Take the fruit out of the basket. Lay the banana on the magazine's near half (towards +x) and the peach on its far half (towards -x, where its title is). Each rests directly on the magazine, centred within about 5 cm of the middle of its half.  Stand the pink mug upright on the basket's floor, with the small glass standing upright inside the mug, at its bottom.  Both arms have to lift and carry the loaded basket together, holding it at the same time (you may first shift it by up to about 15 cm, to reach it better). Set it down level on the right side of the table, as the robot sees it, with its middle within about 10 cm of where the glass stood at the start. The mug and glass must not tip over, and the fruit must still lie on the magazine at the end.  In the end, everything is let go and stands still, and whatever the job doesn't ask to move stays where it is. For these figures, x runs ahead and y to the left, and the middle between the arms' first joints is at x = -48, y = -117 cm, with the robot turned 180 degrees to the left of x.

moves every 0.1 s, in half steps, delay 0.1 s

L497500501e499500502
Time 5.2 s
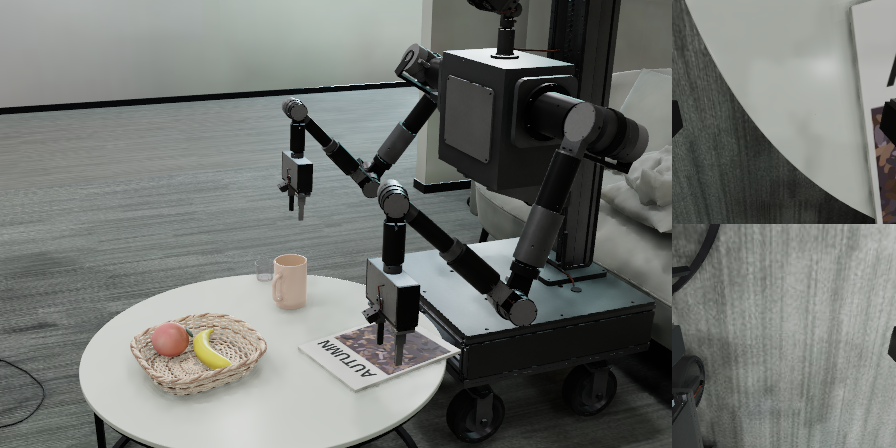C520 R468690798496600499465500594082e524678831 L523688594498600497466502594082e588672611

L485500505501494503500e493498506
L472502507502486505500e488498509
L461504509504480508500e485496512
L450504514505474508500e479494516
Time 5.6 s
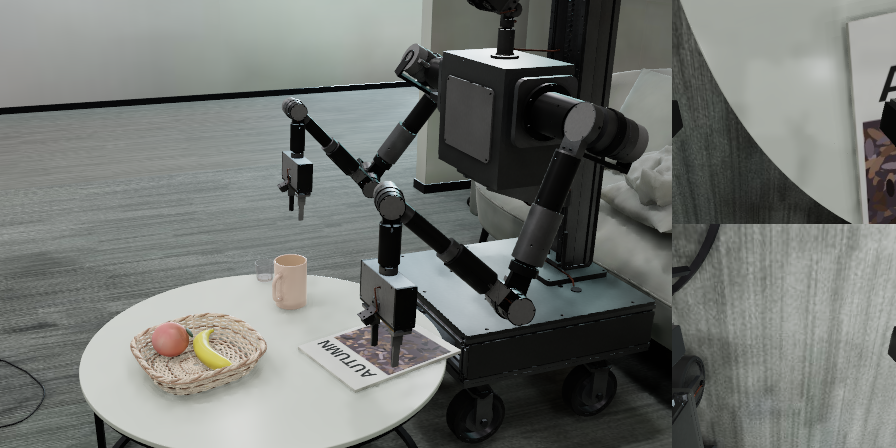C520 R468690798496600499465500594082e524678831 L519689594496600498457500590082e587671612

L441504515507470509500e474492518
L432506518509466512500e472490519
L425506519510462512500e471488521
L420506522513458511500e466486524
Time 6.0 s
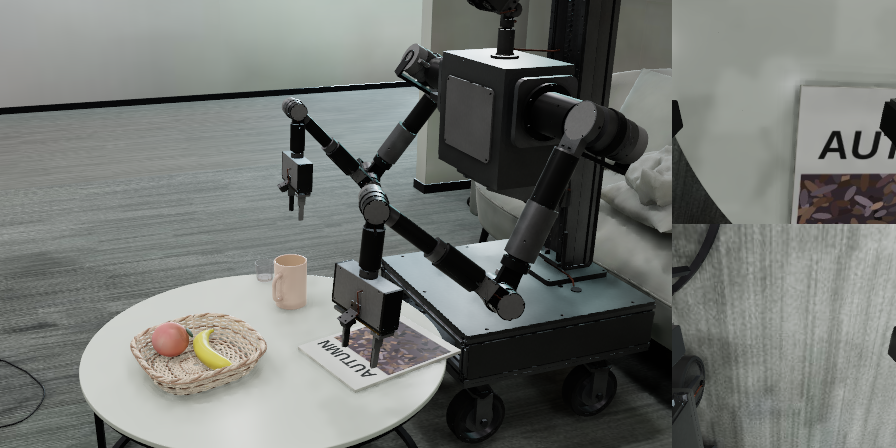C520 R468690798496600499465500594082e524678831 L505691597488599502434491575082e581669615

L416504525513456511500e463484525
L411504529515454512500e463482527
L407504532517452513500e462480529
L407502534517452511500e462478529
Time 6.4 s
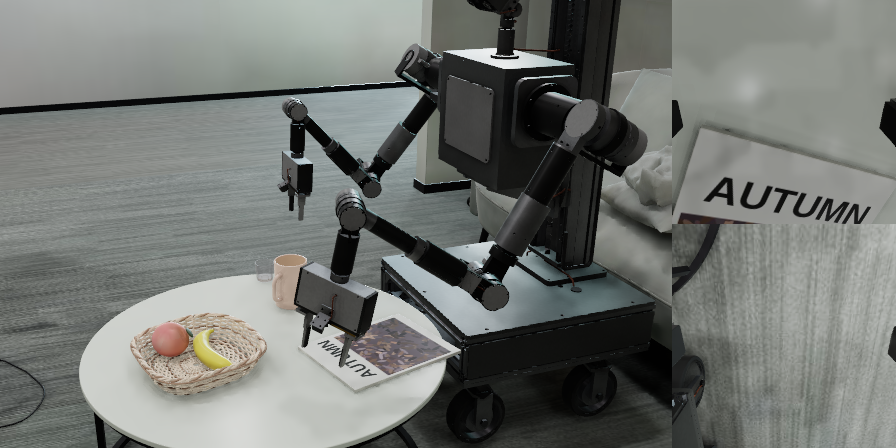C520 R468690798496600499465500594082e524678831 L486693602478597507413478544082e574666620

L407500538518452509500e460476528
L408498541520452509500e461476530
L412496542522454510500e466476530
L416496544523456508500e466474530
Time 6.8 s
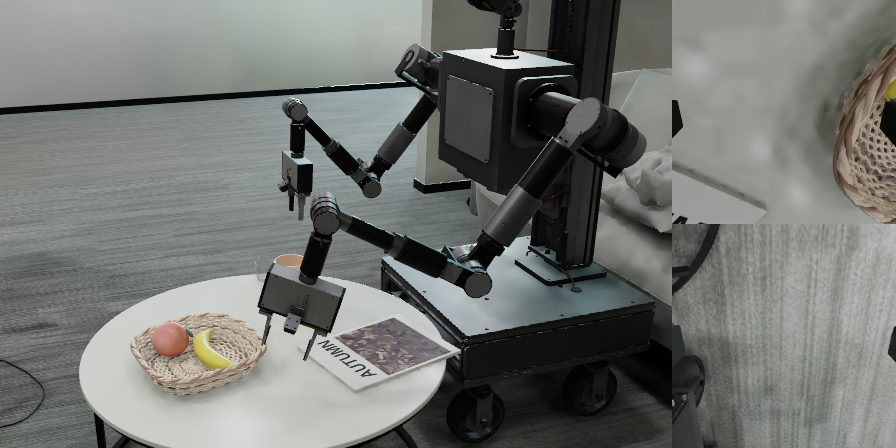C520 R468690798496600499465500594082e524678831 L467694609469594511405468505082e567661626

L420494545521458506500e466474530
L423492548521460506500e469474527
L430492547521464508500e473478526
L439492546519468505500e475478527
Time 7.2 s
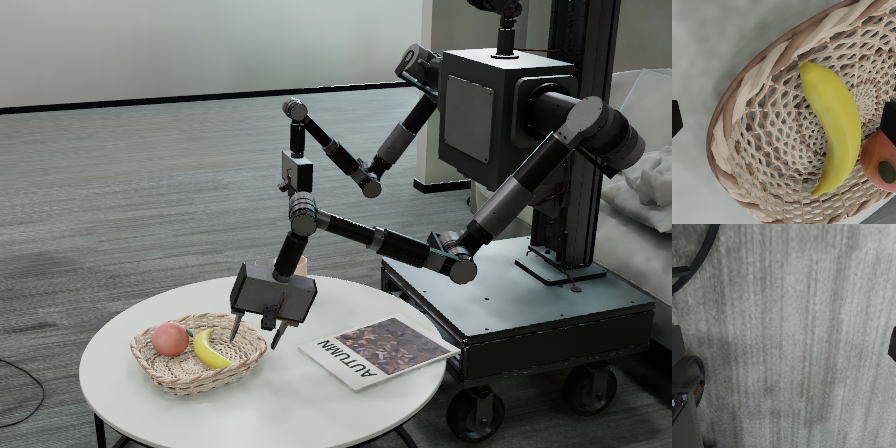C520 R468690798496600499465500594082e524678831 L451694618461591515411467469082e560656631

L444492543518470504500e477478523
L451490540516474504500e482480521
L461492537514480503500e483482517
L467492531512484502500e486486514
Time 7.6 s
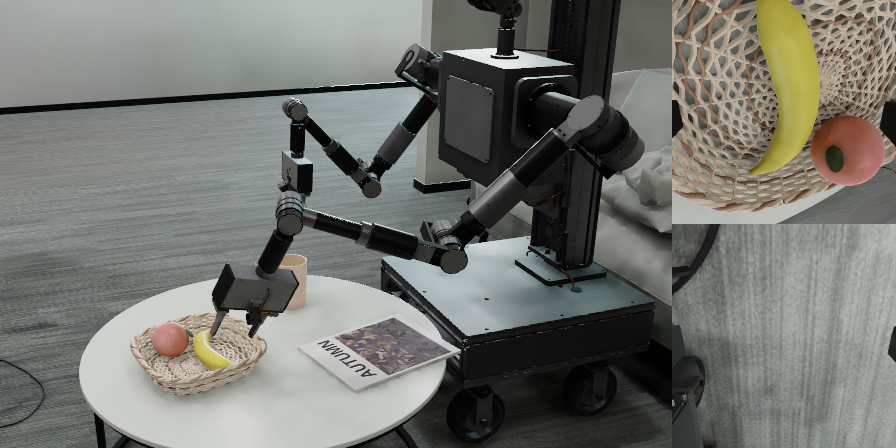C520 R468690798496600499465500594082e524678831 L441693625456588517420470448082e557652635

L477492523508488501500e490488511
L484492513504494501500e495494509
L492494510e498498506
L495494507
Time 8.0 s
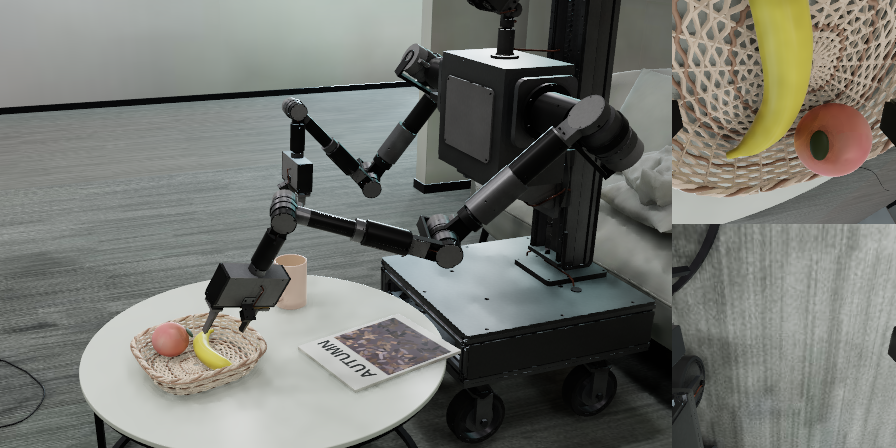C520 R468690798496600499465500594082e524678831 L438693627455587518424472442082e555650636

L496496505
L497494503
L498494506
L498494506
L499498504
hold
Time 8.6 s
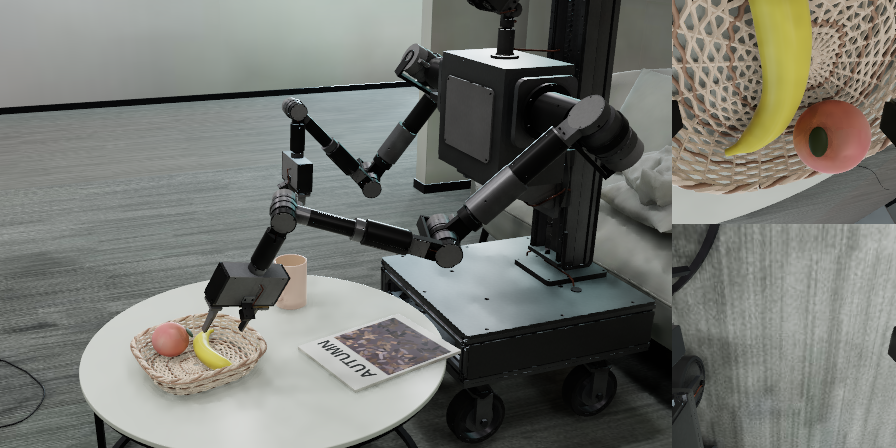C520 R468690798496600499465500594082e524678831 L438692628454587518424472442082e555650636

hold
hold
L492508504501502503470
L485516507501504503470
L485522507499504502491e501498468
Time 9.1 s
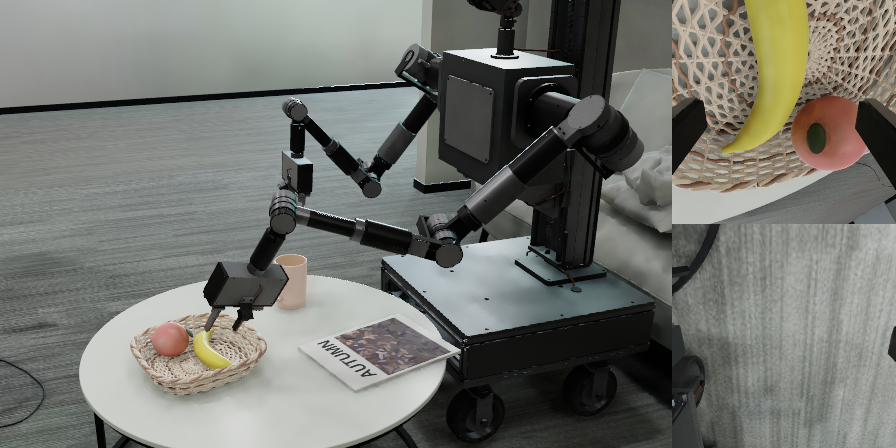C520 R468690798496600499465500594082e524678831 L436694629454587519423471443055e555650635

L483520506497504503500e501500462
L484524503497504503500
L485520507499504502500
L485520507499504502500
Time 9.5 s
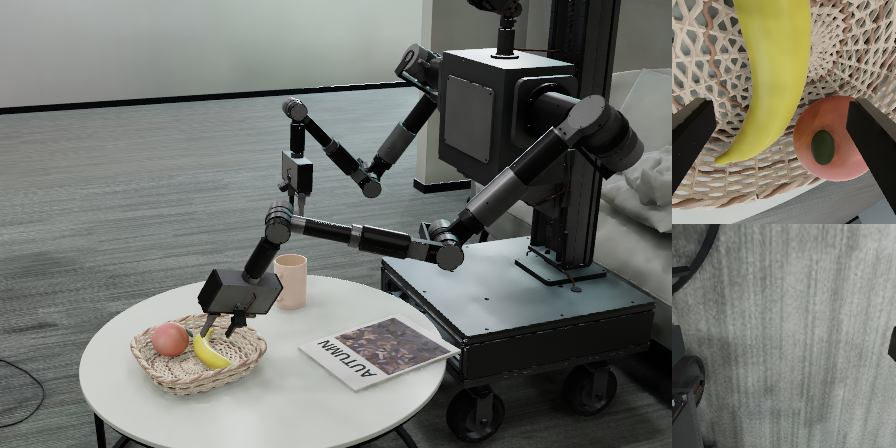C520 R468690798496600499465500594082e524678831 L432698631452586519422469445054e555649631

L490512505e500494472
L492514504e500492466
L489522502498502499500
L485524505497504501500
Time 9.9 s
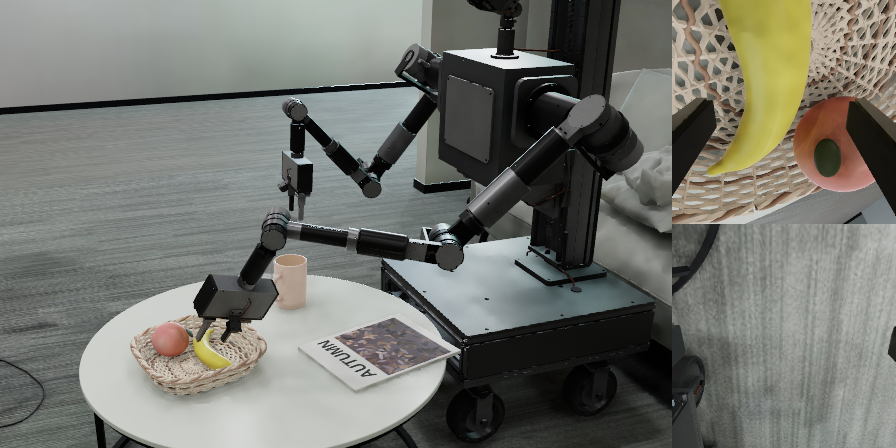C520 R468690798496600499465500594082e524678831 L429702632452585520422468446054e554648627

L485520507
L486522508e490484486
L492512504e495488479
L492514499
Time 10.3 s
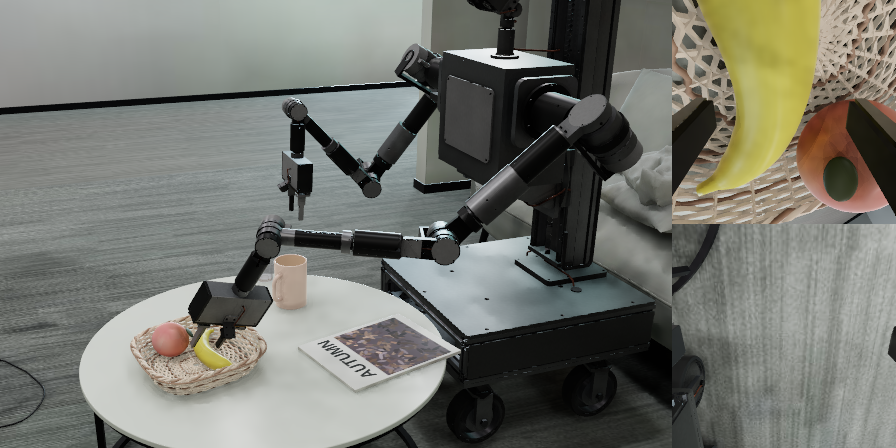C520 R468690798496600499465500594082e524678831 L427706634451585520421467448054e552645626

L489520502
L492514504
L495508502
L495506502e497490486
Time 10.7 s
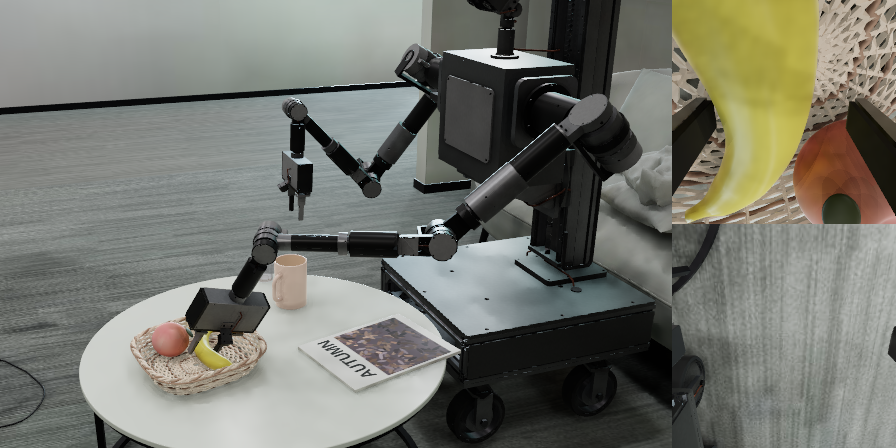C520 R468690798496600499465500594082e524678831 L425709633451585520422467447054e551642625

L497506503e497490484
L497508497
L498506499500502500473
L499500502500502500473
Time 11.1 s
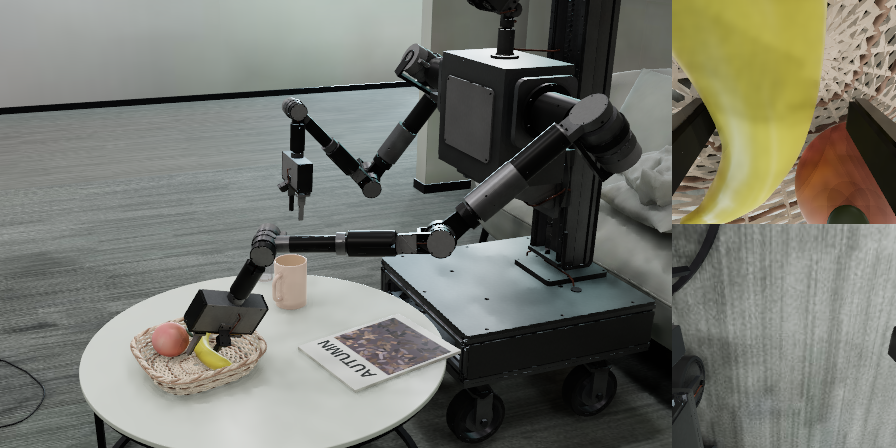C520 R468690798496600499465500594082e524678831 L424710634451585520421467448036e550641624

L500498500500500500491
L500500500500500500493
L500502500500500500493
L500500500500500500494
L500472500500500500504
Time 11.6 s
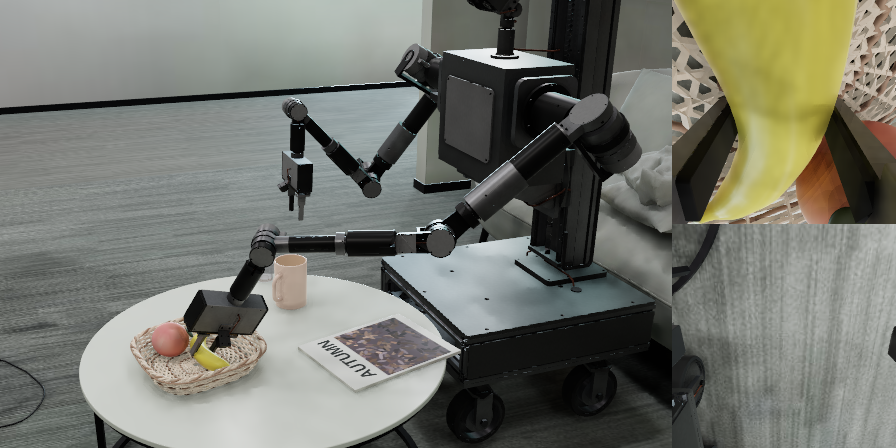C520 R468690798496600499465500594082e524678831 L424710634451585520421467448034e550641623

L500444500500500500490
L519428505500508500490
L538420507499514502504
L557424512501522503500e536532454
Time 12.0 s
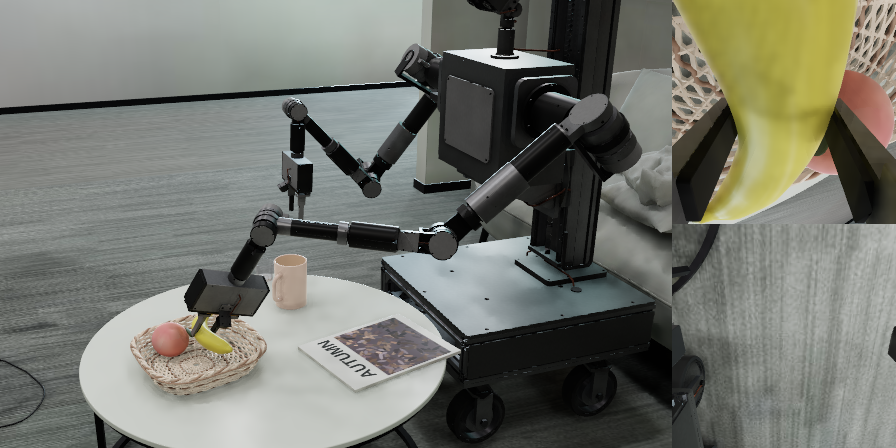C520 R468690798496600499465500594082e524678831 L427695635452585523419467452034e552643620

L577442517500530500500e540532449
L547472506499516502500
L507492498
hold
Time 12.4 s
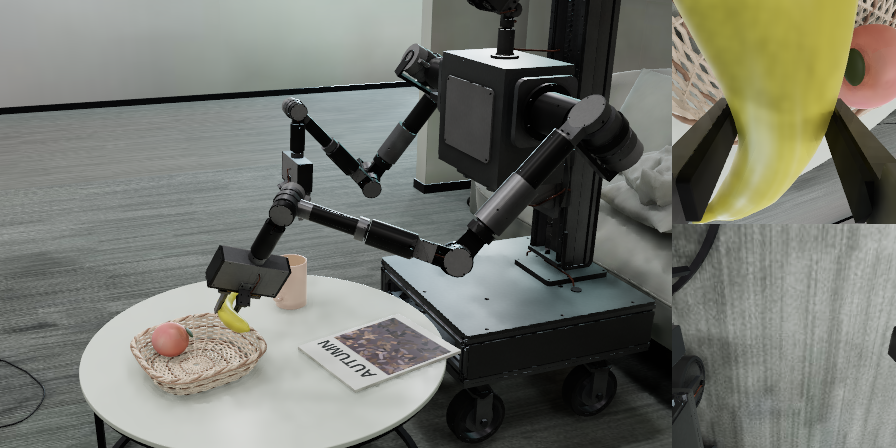C520 R468690798496600499465500594082e524678831 L438688638456585529413467463034e557647614

hold
hold
L503500503498502499500e500498500
L510504508496508499500e500500500
L520508514494516498500e503502499
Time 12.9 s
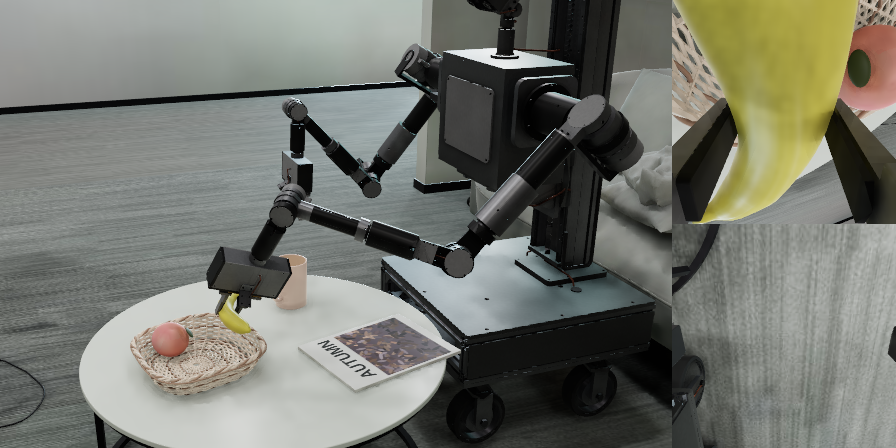C520 R468690798496600499465500594082e524678831 L438688638456585529412466466034e558648614

L531512520492524497500e503504497
L542516526489532496500e505504498
L550520531487538495500e505506498
L560520535487544495500e508508496
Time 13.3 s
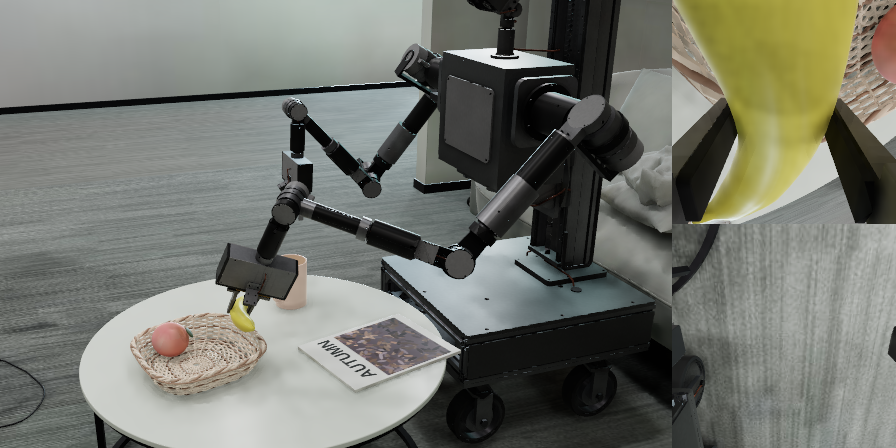C520 R468690798496600499465500594082e524678831 L447691644465588531406467490034e559649614

L569522538487550495500e508510495
L575522538487556495500e508510495
L584524537488560493500e510510495
L589522537489562494500e510510495
